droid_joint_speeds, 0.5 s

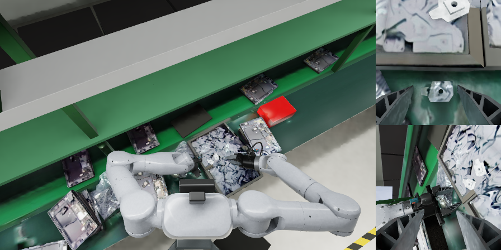R joints -33 5 -6 -116 134 34 13, 301 -187 194, 29 79 -54, -17 -51 -84, 38. L joints 30 -56 16 -104 -82 41 26, 310 -16 17, 19 -32 -93, -87 -50 0, 53. Camera -83 20 1292, 48 1 -88, 0 -100 -1

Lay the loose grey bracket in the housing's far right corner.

[0.00, 0.00, 0.00, 0.00, 0.00, 0.00, 0.00, 0.50, -0.02, -0.02, 0.05, 0.03, -0.01, -0.05, -0.01, 0.34]
